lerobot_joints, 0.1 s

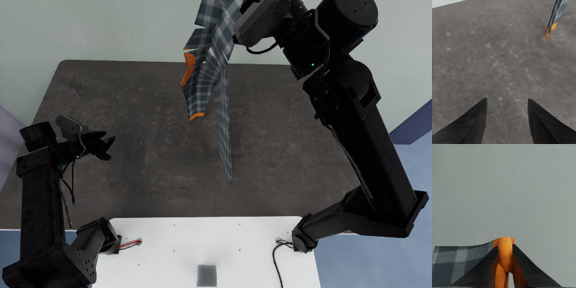R joints 45 85 124 -18 12 -60, 325 -77 649, 82 48 31, 8 -63 77, 12. L joints 28 56 47 -39 46 39, 283 305 198, 71 -43 -56, -51 -86 2, 36. Camera -98 -17 832, 49 -2 -87, -1 -100 1
{"right_j1.pos": 44.8, "right_j2.pos": 85.2, "right_j3.pos": 124.2, "right_j4.pos": -18.0, "right_j5.pos": 11.9, "right_j6.pos": -60.2, "right_grip.pos": 13, "left_j1.pos": 28.2, "left_j2.pos": 55.9, "left_j3.pos": 46.5, "left_j4.pos": -39.2, "left_j5.pos": 46.3, "left_j6.pos": 39.4, "left_grip.pos": 41}

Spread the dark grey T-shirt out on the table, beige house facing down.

{"right_j1.pos": 44.8, "right_j2.pos": 85.1, "right_j3.pos": 124.2, "right_j4.pos": -18.0, "right_j5.pos": 11.9, "right_j6.pos": -60.2, "right_grip.pos": 0, "left_j1.pos": 28.2, "left_j2.pos": 55.9, "left_j3.pos": 46.5, "left_j4.pos": -39.2, "left_j5.pos": 46.3, "left_j6.pos": 39.4, "left_grip.pos": 41}
